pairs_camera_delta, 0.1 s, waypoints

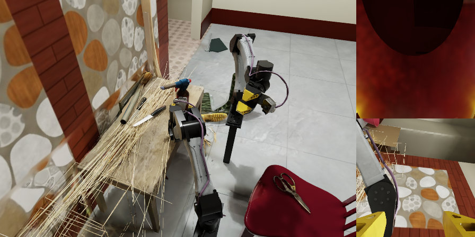R 238 -52 922, -61 49 -62, 16 -69 -70, 51. L 25 -65 1337, 21 -60 77, 98 14 -16, 65. Camera 1324, 0 -74 -67

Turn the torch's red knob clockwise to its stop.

R: position x=+0 y=+0 z=+0 rotation rx=+0.3 ry=+0.1 rz=-0.2 grip=+1 | L: position x=-2 y=-27 z=-18 rotation rx=+1.0 ry=-0.5 rz=+0.1 grip=-41
